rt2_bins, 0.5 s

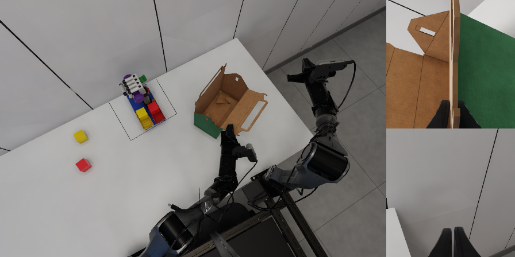R 310 -608 279, 86 -46 -23, -44 -89 11, 0. L 252 -255 169, 75 -62 -22, -41 -18 -90, 2. Camera 79 19 1038, 27 -16 -95, -51 -86 0

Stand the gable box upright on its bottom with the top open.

0 128 128 128 128 128 128 255 129 129 128 128 128 128 255
